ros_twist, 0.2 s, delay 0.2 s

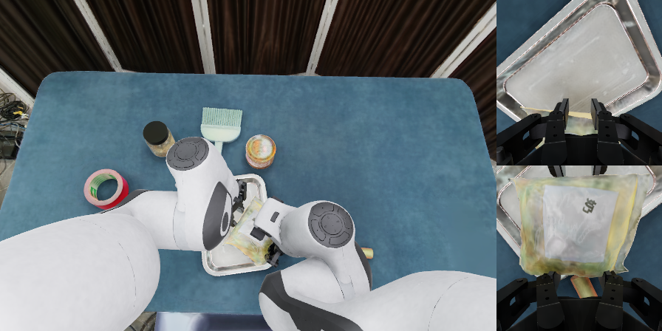R 344 -71 62, 6 15 -99, 89 -45 -2, 46. L 395 34 78, -8 -21 -98, 91 -42 2, 28. Camera 230 -2 849, 36 2 -93, 7 -100 1

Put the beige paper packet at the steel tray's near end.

right_twist: {linear: {x: 0.003, y: 0.058, z: 0.009}, angular: {x: 0.05, y: -0.02, z: -0.48}}
right_gripper: {position: 0.046}
left_twist: {linear: {x: 0.035, y: 0.018, z: -0.008}, angular: {x: -0.01, y: 0.03, z: -0.51}}
left_gripper: {position: 0.028}
